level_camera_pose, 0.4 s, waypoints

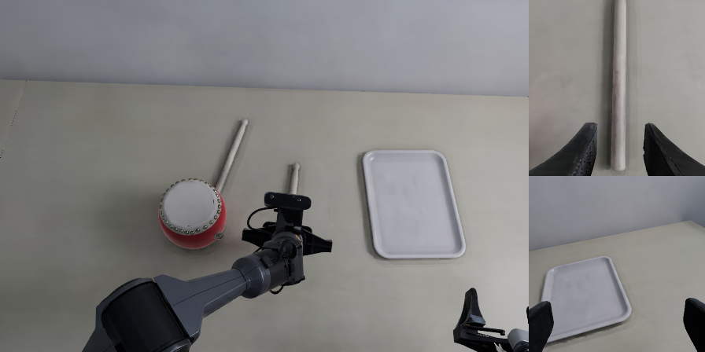R 395 755 170, 18 24 95, 97 10 -21, 95. L 58 869 339, 8 84 54, 99 -1 -15, 32. Camera 944, 1 88 47, 100 -1 0
R599689293518524595597510479095 L515717335508584554599499485032

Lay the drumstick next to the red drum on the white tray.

L515732339508583554599500485032
